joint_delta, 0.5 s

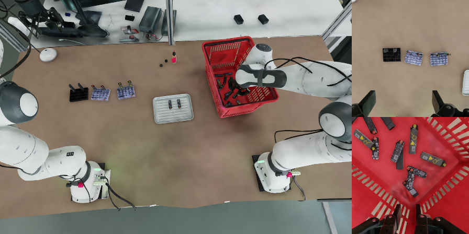R joints 4 -8 17 -146 15 135 49, 395 -345 174, -9 11 -99, -62 -78 -4, 28. L joints 10 4 -10 -78 1 81 -4, 556 552 531, -1 -1 -100, 10 -99 1, 88. Camera -175 15 1166, 41 -1 -91, -5 -100 -1

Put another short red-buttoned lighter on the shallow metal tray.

R489702487537554613512501
